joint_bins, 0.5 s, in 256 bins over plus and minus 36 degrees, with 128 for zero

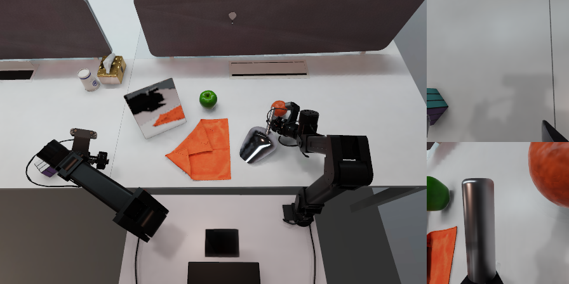R joints -4 87 28 24 -40 30, 356 -210 58, 66 59 -47, 9 -68 -72, 4. L joints 60 51 43 -41 20 58, 191 481 140, 58 32 -75, -1 -92 -40, 87. Camera -161 14 899, 46 1 -89, -2 -100 -2

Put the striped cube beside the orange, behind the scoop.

124 119 125 119 126 125 135 153 167 146 145 127 83 255
